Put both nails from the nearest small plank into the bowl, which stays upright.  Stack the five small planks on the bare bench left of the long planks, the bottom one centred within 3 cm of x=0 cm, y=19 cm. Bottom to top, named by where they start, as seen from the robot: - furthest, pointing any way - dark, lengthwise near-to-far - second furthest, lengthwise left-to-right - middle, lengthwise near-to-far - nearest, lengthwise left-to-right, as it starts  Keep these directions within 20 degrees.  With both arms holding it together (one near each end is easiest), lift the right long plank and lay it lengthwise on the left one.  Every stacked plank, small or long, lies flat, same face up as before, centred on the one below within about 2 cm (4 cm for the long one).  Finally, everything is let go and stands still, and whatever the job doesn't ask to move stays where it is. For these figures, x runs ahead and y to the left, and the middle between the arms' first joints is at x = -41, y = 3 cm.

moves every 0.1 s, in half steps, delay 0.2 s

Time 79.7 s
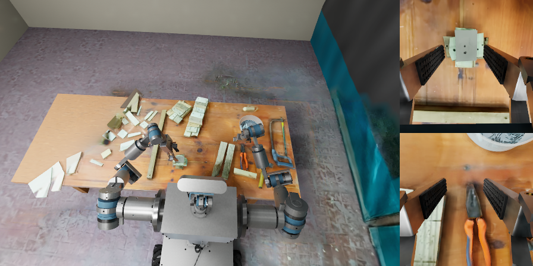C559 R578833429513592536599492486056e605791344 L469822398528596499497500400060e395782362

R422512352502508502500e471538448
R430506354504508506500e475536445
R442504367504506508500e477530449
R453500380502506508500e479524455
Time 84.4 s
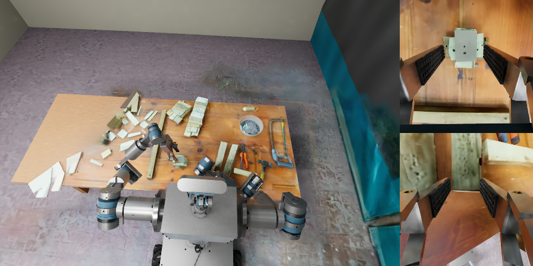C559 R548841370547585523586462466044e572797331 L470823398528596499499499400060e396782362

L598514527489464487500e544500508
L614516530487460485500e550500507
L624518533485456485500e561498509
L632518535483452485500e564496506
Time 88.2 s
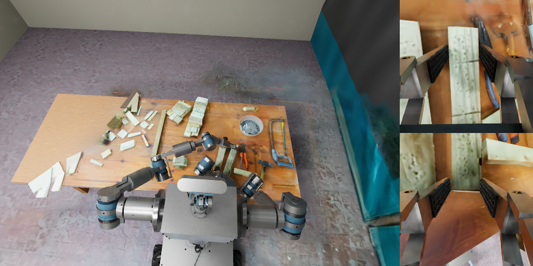C559 R548841370547585523586461466044e572797331 L568841422560578516578447468046e447767366

R500486500 L500486500
R500478500 L500478500
R500472500 L500472500
R500466500 L500466500
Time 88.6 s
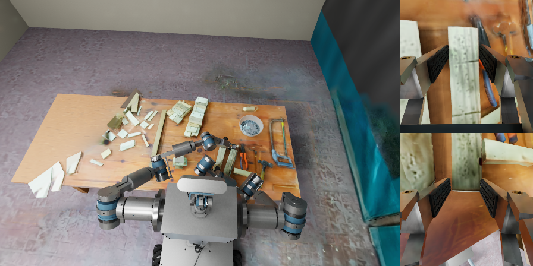C559 R549840369548585522586461466044e572796332 L568839421560578516578446468046e447766367

R500462502 L500464500
R500478502 L500478500e506502496
R500494500 L500494500e506508492
hold
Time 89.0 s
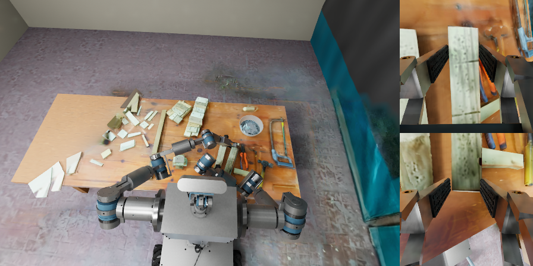C559 R549833370548585522586461467044e571794335 L568832422560578516578446469046e447765368

hold
hold
R490500503504500504490 L488500501502500506490
R480500503505498510490 L476500503505498510490
R480500503505498510490 L474500505503498510490
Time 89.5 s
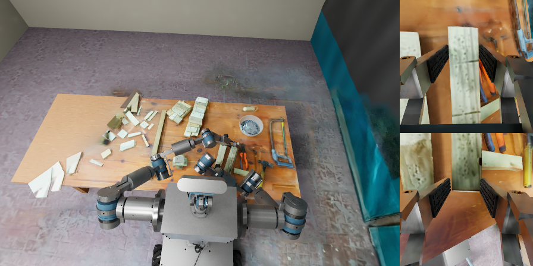C559 R548832370547585523586461466044e570793335 L568832422560579517579447468046e447765367

R480500503502496508490 L474500505502498508490
R476502503503496510490 L472500504505496510490e500512494
R476502503505498512490 L470502504505496512490e505514490
R478502501505498512490 L472502504505498512490
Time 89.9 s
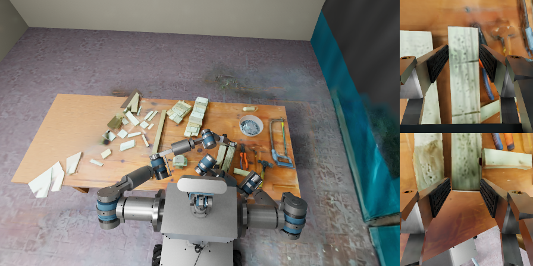C559 R544832370541587526589468467044e570794333 L563831423554582520583453468046e446765368

R478502501503496510490 L474502503503498510490
R478504503503498510490 L474504503503498510490
R478506503505498510490 L472504506505496510490
R476506503505496510490e510504501 L472504506505496510490e504510492
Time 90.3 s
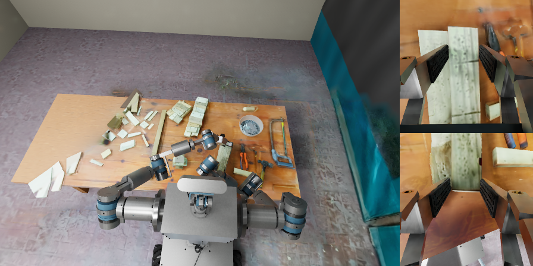C559 R539833371533590529592477468044e570795332 L557832423546586523587461469046e447766367

R476506503505496510490e512504503 L472506504503498510490e508510492
R486504501502498508490 L482504503502498506490
R486508503502498508490 L484508503502498508490
R482514503502498508490 L478514503503498510490
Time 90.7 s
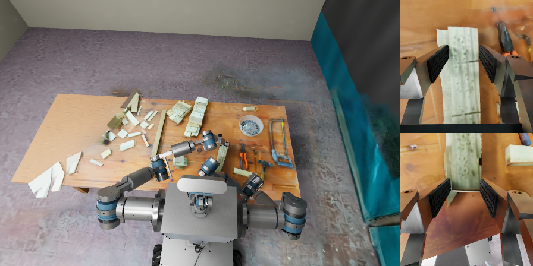C559 R534834372526591533594485469044e572796331 L551833424540588526590468470046e447767367

R488508503 L484508503
R496506500 L494506500
R498508500 L496508500e504510492
R498508500e510500507 L498508500e506510492
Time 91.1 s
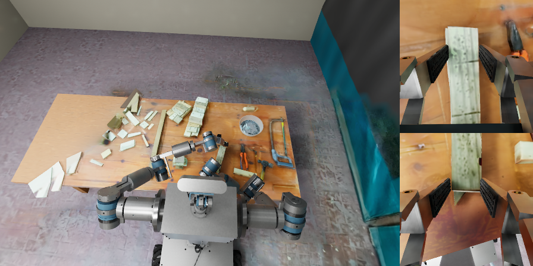C559 R531835372521591535595489470044e573797330 L548835425535589528591473470046e447767366

R500508500e513500509 L500508500
R502506500500500502523 L500504500500500502521
R500502500500500502523 L500502500500500500521
R500500500500500500521 L500500500500500500520
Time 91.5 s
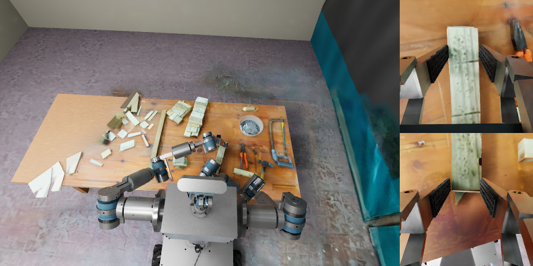C559 R531837372521591535595490470044e574798330 L547837425535589528592473470046e447769365

R500500500500500500505 L500500500500500500505
hold
hold
hold
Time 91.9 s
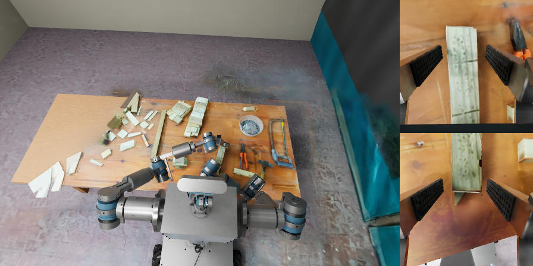C559 R531837372521591535595490470065e574798331 L548837425535589528592473470065e447768366

R500488500 L496490496
R500476500 L492478494
R504456500 L483460489
R508438500 L479446483e488506503
R522432507500500500529 L471434492500500500528e486498507
R537430514500500500529 L466424500500498500528
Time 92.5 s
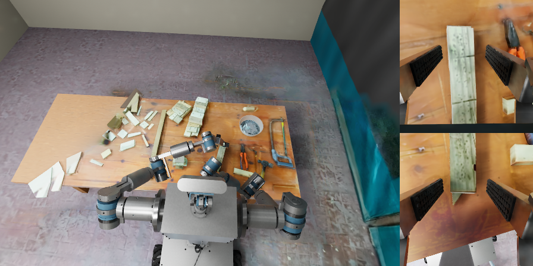C559 R532831372521592534595489469065e573795333 L546830422535589527591473470065e445768367

R525458511500500500519e510476533 L478452503500500500519
R506488504e507490516 L494488500
hold
hold
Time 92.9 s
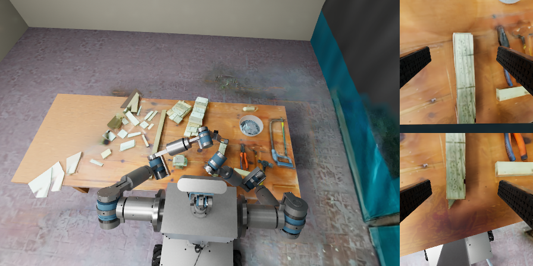C559 R536819374520591535595490470092e573790340 L541818422536589528591473470093e443766369

hold
hold
hold
hold
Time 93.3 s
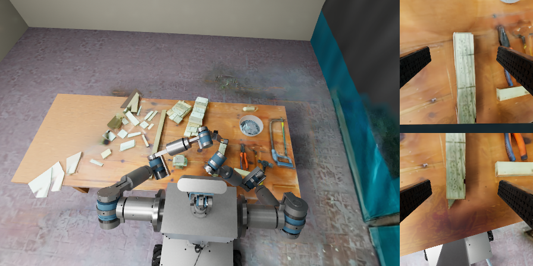C559 R536819374520591535595490470092e573790340 L541818422535589528591473470093e443766369

hold
hold
hold
hold
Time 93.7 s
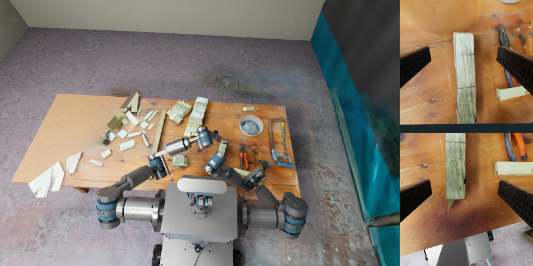C559 R536819374520591535595490470092e573790340 L541818422535589528591473470093e443766369

hold
hold
hold
hold
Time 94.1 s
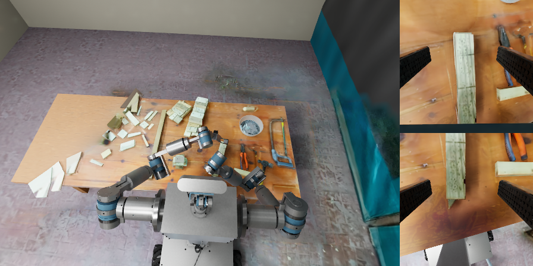C559 R536819374520592535595490470092e573790340 L541818422535589528591473470093e443766369

done
